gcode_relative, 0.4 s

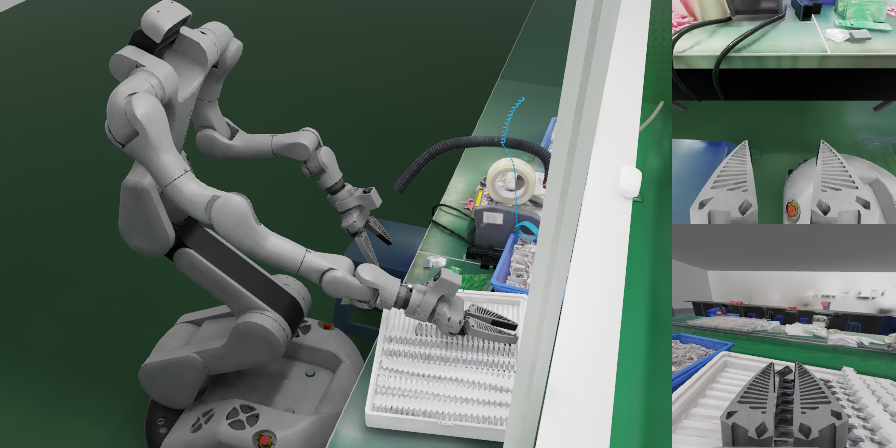R 729 -151 98, 95 16 -26, 18 -98 7, 36. L 310 270 -89, 58 0 -82, 0 -100 0, 119. Base. Camera 805 -1496 1270, -28 78 -56, 94 34 0

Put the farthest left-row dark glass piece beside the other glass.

T1 G91 G1 X-0.8 Y1.2 Z-2.0 A0.0 B0.0 C0.0 S35.0
T2 G91 G1 X0.0 Y0.0 Z0.0 A0.0 B0.0 C0.0 S118.8
M100 (base) 0.0 0.0 0.2
